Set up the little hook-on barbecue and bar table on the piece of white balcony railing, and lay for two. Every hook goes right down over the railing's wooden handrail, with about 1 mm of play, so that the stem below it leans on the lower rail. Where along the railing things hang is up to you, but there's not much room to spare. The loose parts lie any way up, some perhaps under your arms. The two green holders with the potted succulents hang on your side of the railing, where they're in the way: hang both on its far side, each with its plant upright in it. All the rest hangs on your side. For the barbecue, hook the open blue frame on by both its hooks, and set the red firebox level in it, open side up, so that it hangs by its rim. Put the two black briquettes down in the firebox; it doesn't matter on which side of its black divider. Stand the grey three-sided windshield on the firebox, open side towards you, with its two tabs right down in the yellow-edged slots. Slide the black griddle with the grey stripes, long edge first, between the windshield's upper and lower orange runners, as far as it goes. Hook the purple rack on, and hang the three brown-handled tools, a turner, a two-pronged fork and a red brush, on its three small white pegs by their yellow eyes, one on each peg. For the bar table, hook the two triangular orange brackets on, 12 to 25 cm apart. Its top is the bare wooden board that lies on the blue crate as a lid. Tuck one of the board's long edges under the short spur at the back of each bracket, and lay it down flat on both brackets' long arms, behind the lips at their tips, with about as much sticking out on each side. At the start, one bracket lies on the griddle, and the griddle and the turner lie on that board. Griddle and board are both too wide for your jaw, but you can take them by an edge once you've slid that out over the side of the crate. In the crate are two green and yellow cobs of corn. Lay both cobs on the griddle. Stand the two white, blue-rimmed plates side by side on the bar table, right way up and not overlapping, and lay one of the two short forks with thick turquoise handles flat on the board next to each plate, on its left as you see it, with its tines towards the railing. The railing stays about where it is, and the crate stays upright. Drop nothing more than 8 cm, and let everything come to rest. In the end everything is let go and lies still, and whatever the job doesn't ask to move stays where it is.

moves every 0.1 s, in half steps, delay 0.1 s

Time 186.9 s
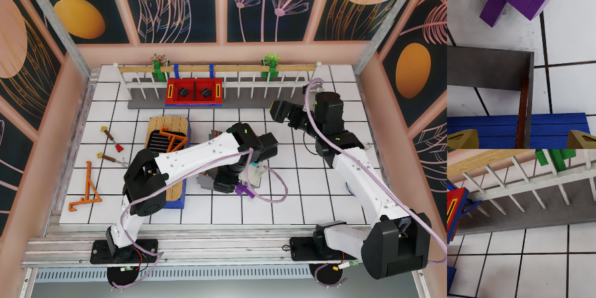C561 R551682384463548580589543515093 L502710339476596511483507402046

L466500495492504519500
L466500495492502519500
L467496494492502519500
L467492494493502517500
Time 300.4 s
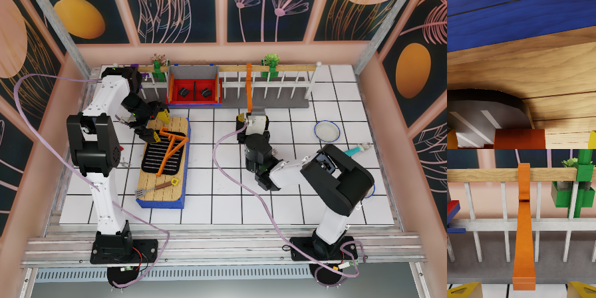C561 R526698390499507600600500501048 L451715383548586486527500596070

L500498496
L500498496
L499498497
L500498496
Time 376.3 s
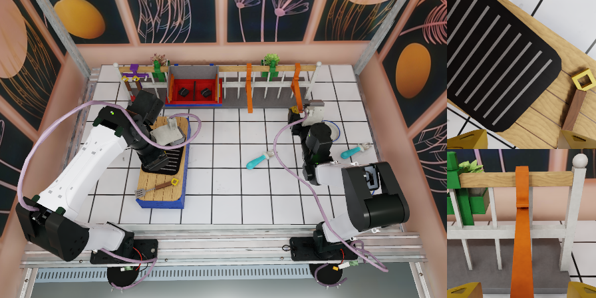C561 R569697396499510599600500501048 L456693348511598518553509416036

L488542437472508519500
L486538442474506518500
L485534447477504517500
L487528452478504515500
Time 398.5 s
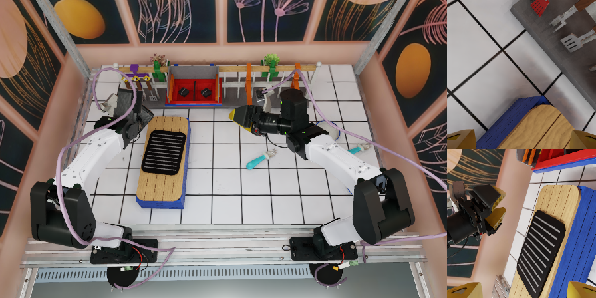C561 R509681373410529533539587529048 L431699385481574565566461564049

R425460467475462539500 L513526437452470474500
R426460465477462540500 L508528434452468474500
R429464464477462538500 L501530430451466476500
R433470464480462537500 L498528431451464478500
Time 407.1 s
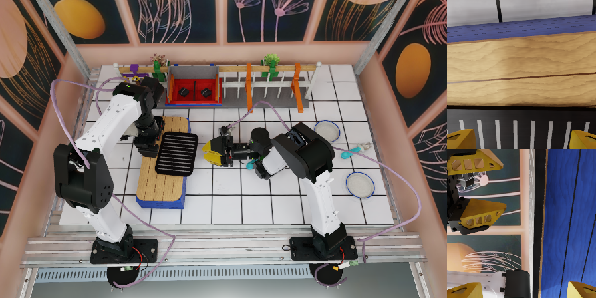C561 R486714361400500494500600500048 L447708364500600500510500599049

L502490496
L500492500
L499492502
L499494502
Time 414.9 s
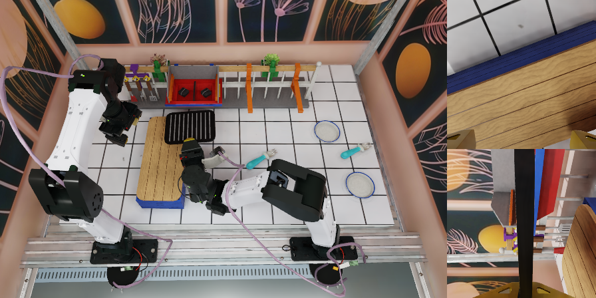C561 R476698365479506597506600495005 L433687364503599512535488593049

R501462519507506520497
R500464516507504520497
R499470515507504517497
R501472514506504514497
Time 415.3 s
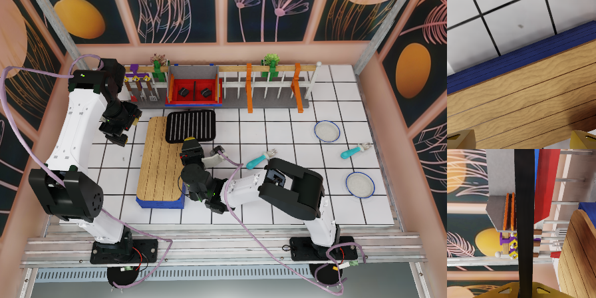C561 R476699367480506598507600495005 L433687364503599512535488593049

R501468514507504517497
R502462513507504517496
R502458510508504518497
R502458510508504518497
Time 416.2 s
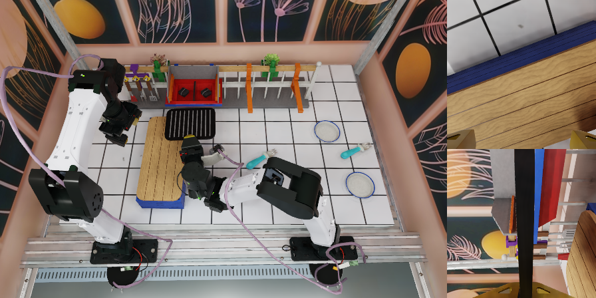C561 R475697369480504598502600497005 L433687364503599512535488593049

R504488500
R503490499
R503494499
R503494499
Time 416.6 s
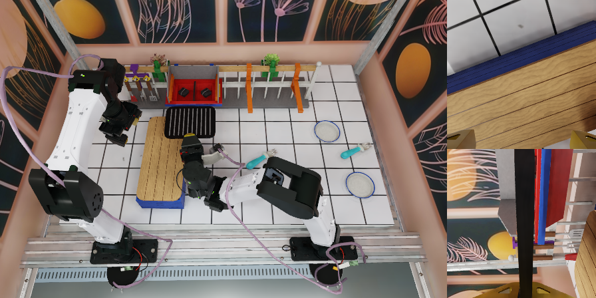C561 R475696369481502598500600498005 L433687364503599512535488593049

R503496499
R503496499
R503496499
R501496498
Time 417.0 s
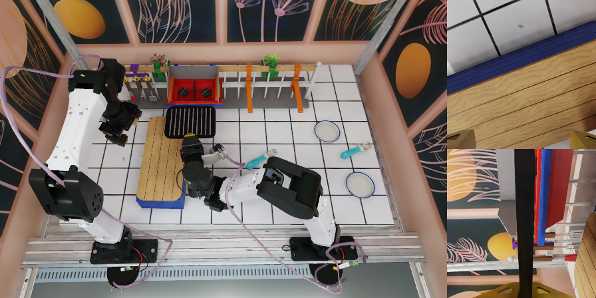C561 R476696369481502598500600498005 L433687364503599512535488593049

R501496498
R500496500
R502496501
R500496500
R500496500
hold
R500496500
hold
R502496505
R501494512
R501494519
R501494523
R499496518
R496500516
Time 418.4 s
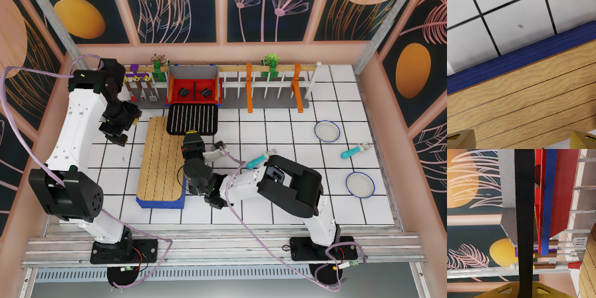C561 R477695371483502599499600498005 L433687364503599512535488593049

R492502514
R491502513501494498497
R490502515499494497497
R489506517499494497497
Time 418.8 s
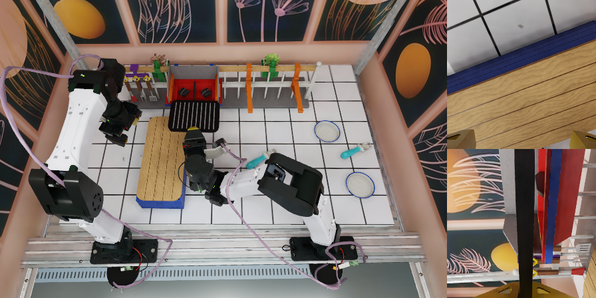C561 R478694374485501599499600499005 L433687364503599512535488593049

R488506514499494497497
R488512510499492497497
R488516505498492495497
R487516502498492495496
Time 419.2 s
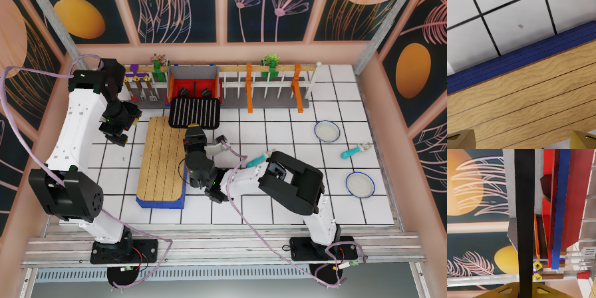C561 R478693376485500599497600499005 L433687364503599512535488593049

R488516501498492495497
R488516501498494495497
R488516501498494495497
R490516502497494496496
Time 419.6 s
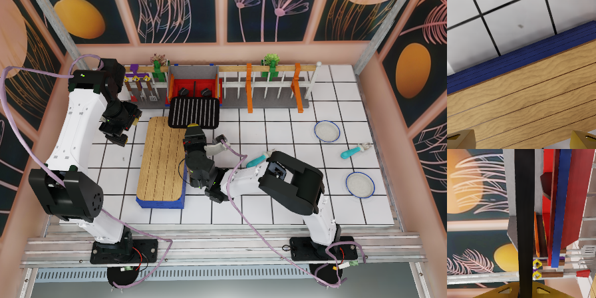C561 R478693376484500599498600499005 L433687364503599512535488593049

R493516501497496496497
R495516502
R497514501
R497514501
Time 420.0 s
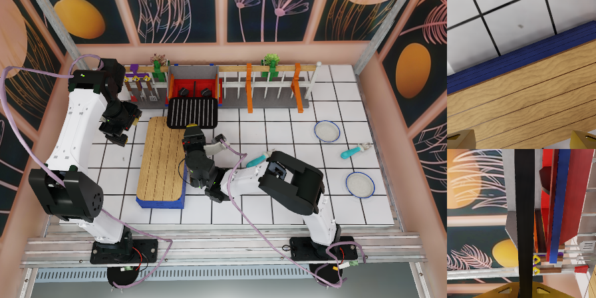C561 R477693376482501598499600499005 L433687364503599512535488593049

R499512502
R499510502
R499510502
R500508500
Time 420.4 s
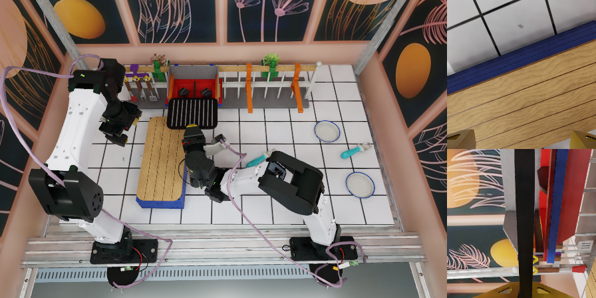C561 R477694376482501598500600498005 L433687364503599512535488593049

R500504500
hold
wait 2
R501498503
R501500507
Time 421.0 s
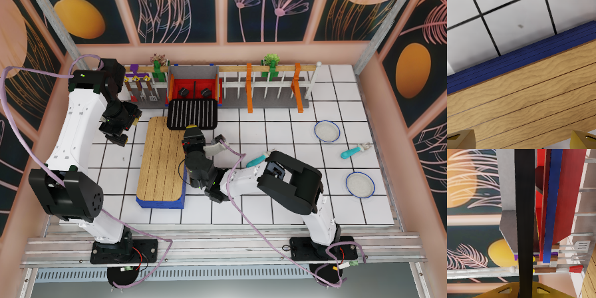C561 R477695376482502598500600498005 L433687364503599512535488593049

R500500509
R501502512
R499500511
R497500510
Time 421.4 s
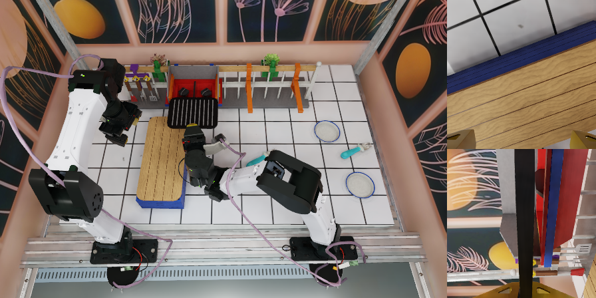C561 R477695378483502598499600498005 L433687364503599512535488593049

R496500507
R496502503
hold
hold
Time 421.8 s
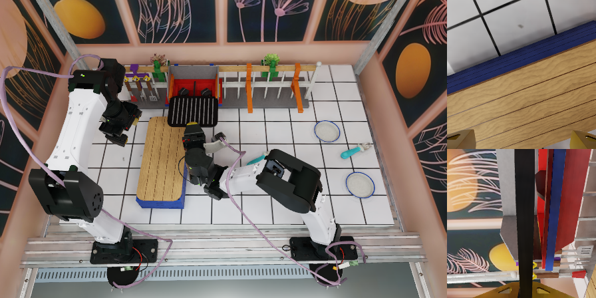C561 R477695379483502598499600498005 L433687364503599512535488593049

hold
hold
R500502509
R499502520
R499502540
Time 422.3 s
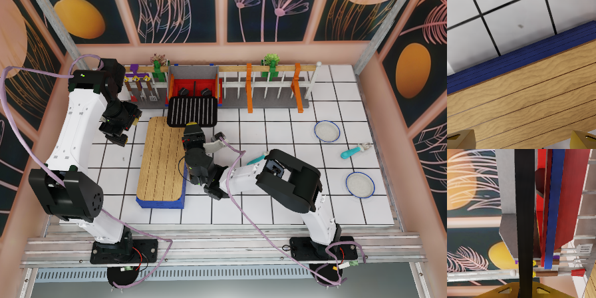C561 R477695379482502598499600498005 L433687364503599512535488593049

R500500555
R501502562
R498502563
R497502560
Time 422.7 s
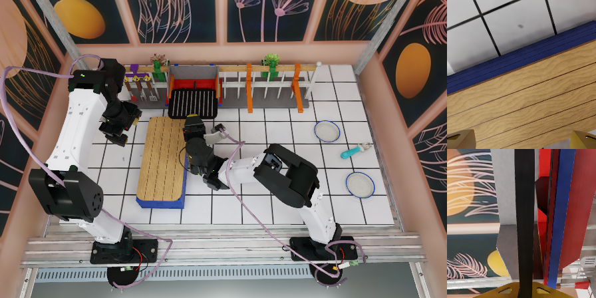C561 R477695387482502598499600498005 L433687364503599512535488593049

R498502555
R498502542
R498504533
R499504527
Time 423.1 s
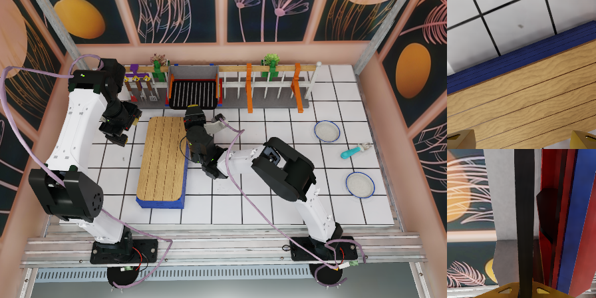C561 R477695396482502598499600498005 L433687364503599512535488593049

R498504524
R499504522
R498504517
R498504517501500498496
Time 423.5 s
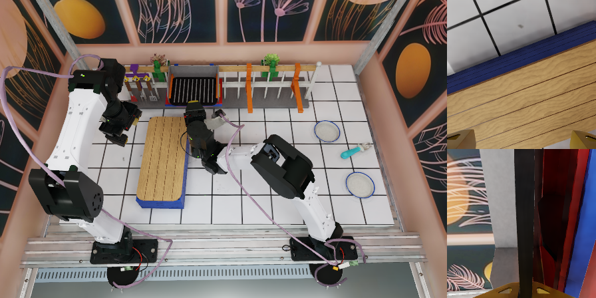C561 R477695401482502598499600498005 L433687364503599512535488593049

R498506517
R499504518
R500506513
R501506507
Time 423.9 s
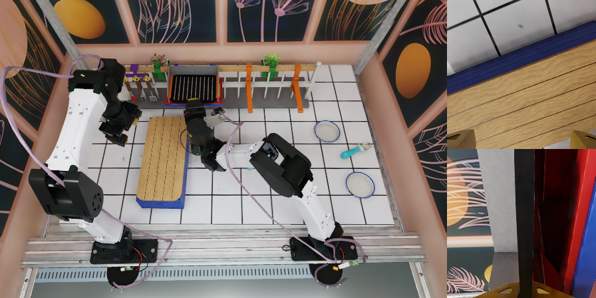C561 R476696403482501598499600498005 L433687364503599512535488593049

R501504507
R501504507
R501504507
R501504507
R501504507
R501504507
R501506507
R500502504500500500523
R500500500500500500523
R500502500500500500534
R502512496497500496518
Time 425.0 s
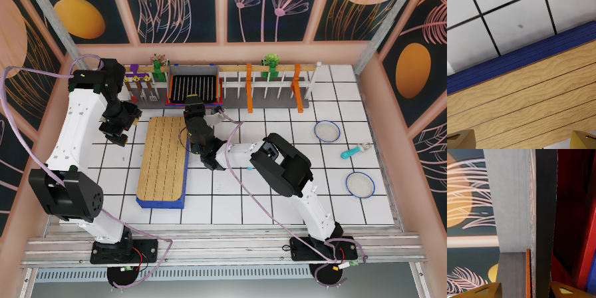C561 R476694404482500598497600499030 L433687364503599512535488593049

R502514496497500496509
R502524496495500493500
R504524497495500493500
R504524497495500493500
R504518497495500493500
R504512497495500493500
R502506496495500493500
R505502496495500493500
R505502496495500493500
R504502497495500493500
R505502496495500493500
R505502496495500493500
R504502497495500493500
R504502497495500493500
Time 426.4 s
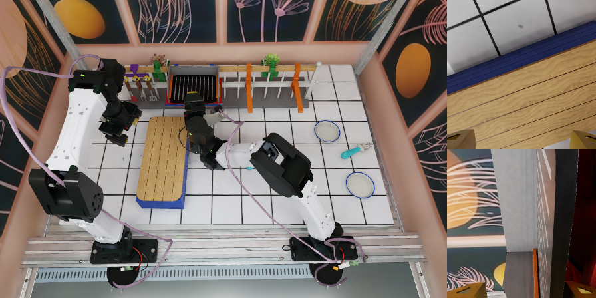C561 R476693404482499598496600501043 L433687364503599512535488593049

R504502497497500494500
R504502497
R504500497
R504500497
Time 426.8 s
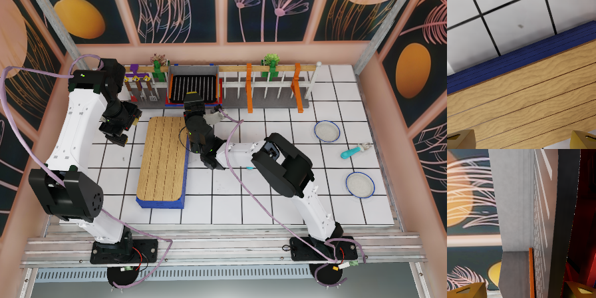C561 R476693403482501598498600499043 L433687364503599512535488593049

R504500497
hold
hold
hold
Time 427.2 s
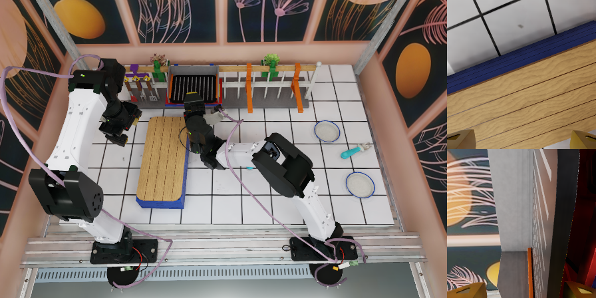C561 R476693403482502598499600498043 L433687364503599512535488593049

hold
hold
hold
R506502492500502500500 L498506504500494500500
R510508485 L499514506500488500500
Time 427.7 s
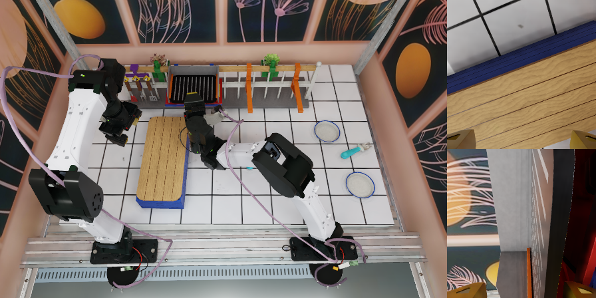C561 R476693403482502598499600498043 L433687364503599512535488593049

R513506475 L497528505498480499500
R513498471503504504500 L495540504497472501500
R511486458505502507500 L495556504494464499500
R503468447508498511500 L496566503493458501500
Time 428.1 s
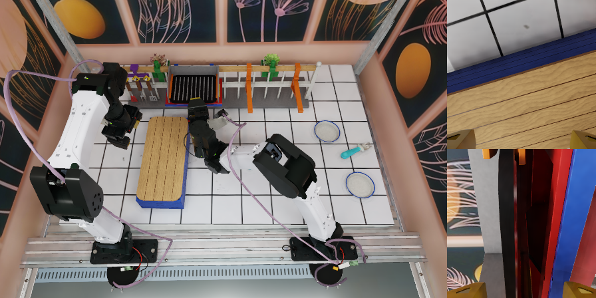C561 R479698401482505598503600495043 L433691364503599510529490595049

R493452433510488515500 L495570502491458500500
R486446424511478517500 L494570499490458502500
R485448415509470516500 L493556496492466502500
R483452409510462515500 L494548494491474504500
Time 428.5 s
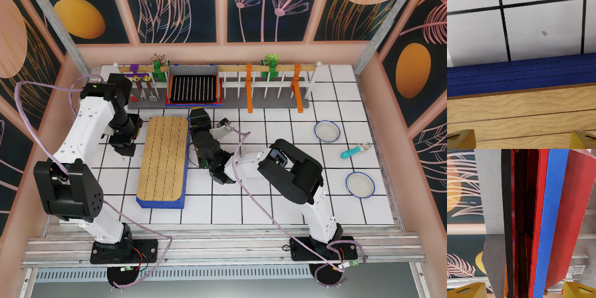C561 R480698390477506597504600495043 L433702362502600504509496599049

R480456428509466514500 L493532496492482502500
R481456426509464514507 L493522501494488503500
R482458420509462514507 L493516501495492504500
R483462421508464511500 L494514499495496504500
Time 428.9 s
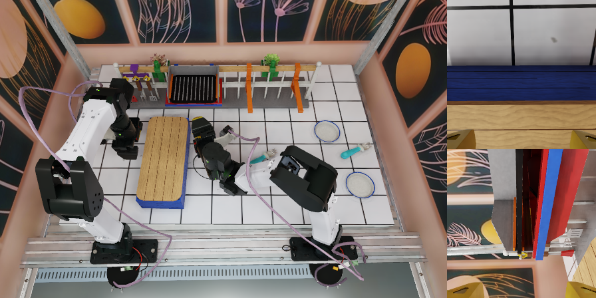C561 R481696378462505592503600496048 L433706361502600503501497600049

R482458415509462514500 L495514497494496503500
R482456411509460514500 L495512497494498503500
R486462416507462513500 L495512497495498504500
R485460413509458514500 L496506498
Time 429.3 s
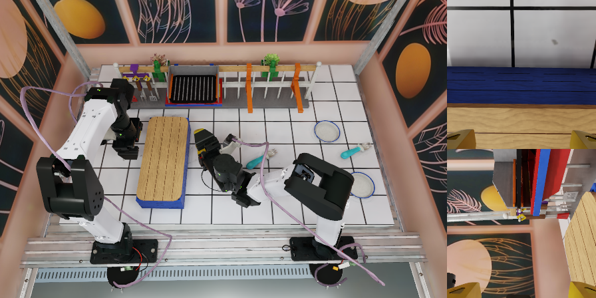C561 R482696366447506585504600496050 L432707362502600501500499600049

R487460409510452515500 L496502498
R489474415510446515500
R486482424510444515500
R484500449509442514500
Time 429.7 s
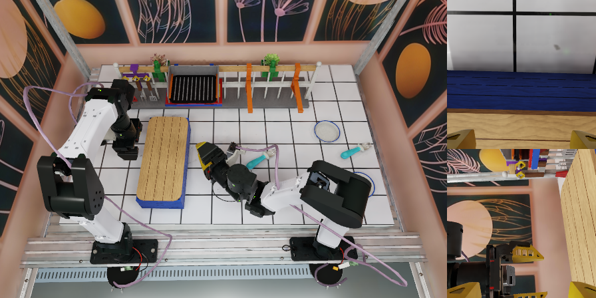C561 R483696353430505572504600496050 L432707361500600501499499600049

R487514468510442512500
R491520491510442515500
R488532496510440512500
R482530499512438511500
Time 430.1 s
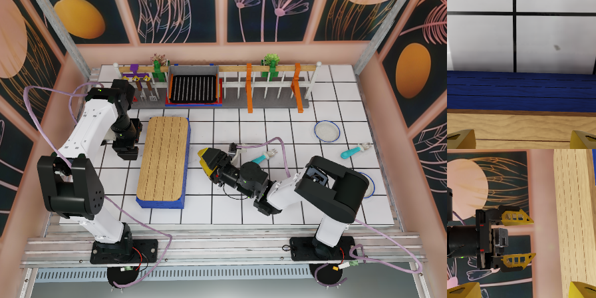C561 R484701351417504556503600497050 L432707361500600501499499600049

R481516501517438516500
R481508501517444516500
R481498501518452517500
R483492498517460516500
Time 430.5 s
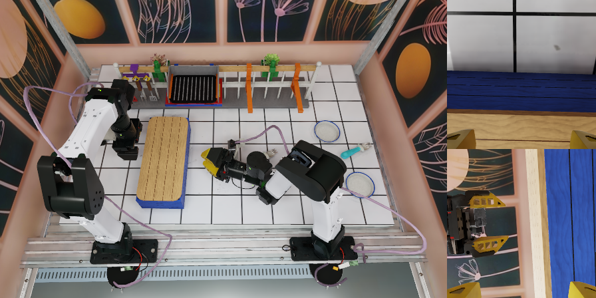C561 R485712355406506533504600495050 L432707361500600501499499600049

R486492497516468513500
R487496502513478509500
R489496508511484508500
R489496512510490507500
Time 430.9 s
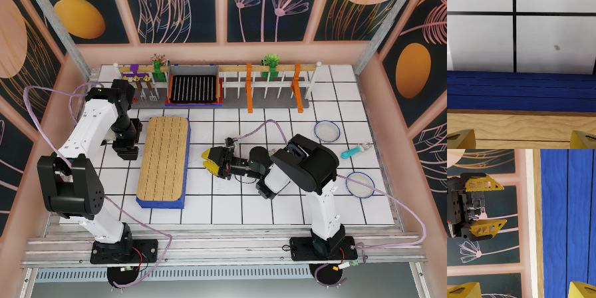C561 R485714355402503522502600496050 L432707361500600501499499600049

R490498515510494507500
R491500518508496506500
R490504519508496506500
R491500518508496506500
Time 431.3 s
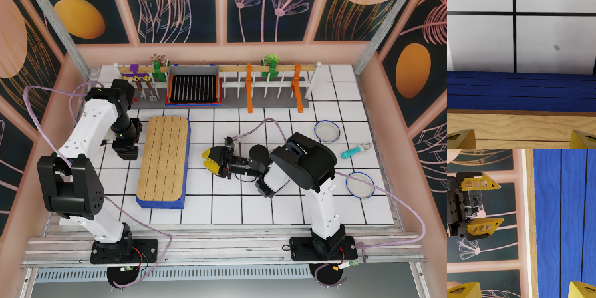C561 R485716356402503519503600496050 L432707361500600501499499600049

R491496513508496506500
R490492510510496507500
R490490510510496507500
R490490510510498507500
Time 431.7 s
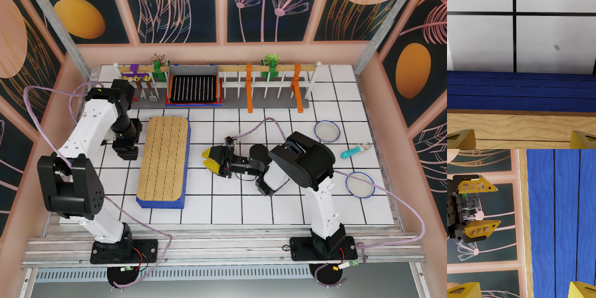C561 R486716357402504519503600496050 L432707361500600501499499600049

R490492510510498507500
R492494507508498506500
R496494503505498503500
R499494502
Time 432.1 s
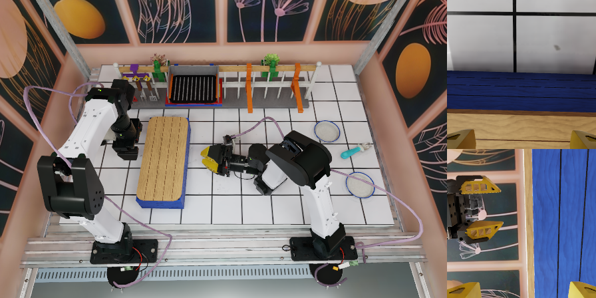C561 R484716358402501518501600498050 L432707361500600501499499600049

R499494502
R499496502
hold
hold
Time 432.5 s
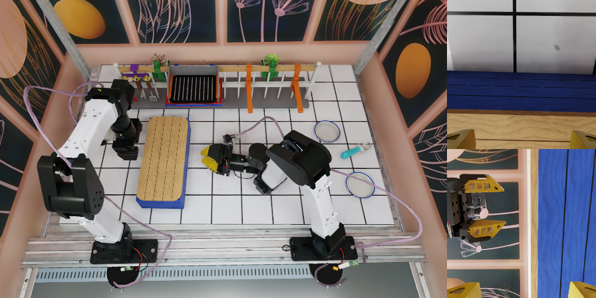C561 R484716359402500518500600500050 L432707361500600501499499600049

hold
L500510504
L500520509503500499500
L501532512
L501540512
L501540512
L499536511
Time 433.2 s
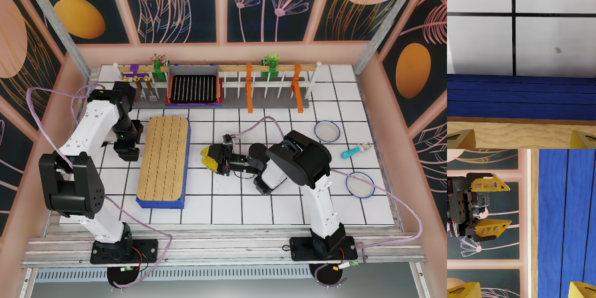C561 R484716359402500518500600500050 L432711362500600500499500600049

L500530509
L501530507
L499528506
L500526504
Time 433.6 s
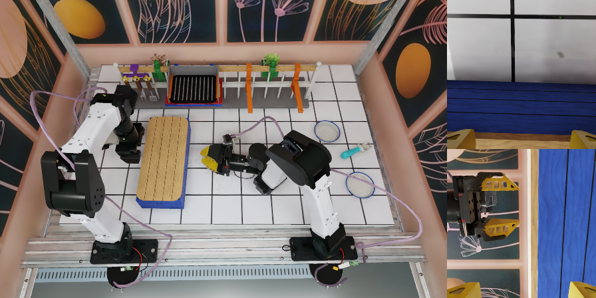C561 R484716359402500518500600500050 L432714362500600500499500600049

L500526500501500498500
L500520500
L499516502
L501512503
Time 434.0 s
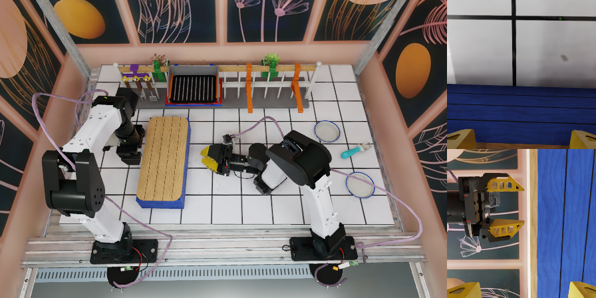C561 R484716359402500518500600500050 L432716361500600500499500600049

L501512503
L499512502
L499512502
L499510502
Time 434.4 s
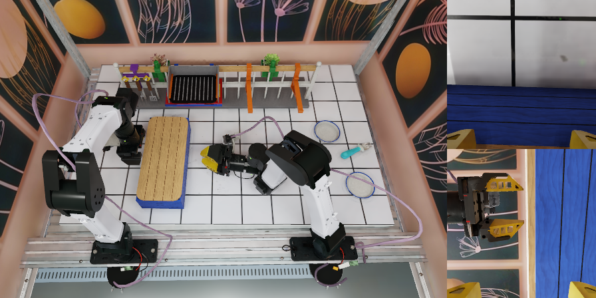C561 R484716359402501517501600499050 L432717361500600500499500600049

L501506503
hold
hold
hold
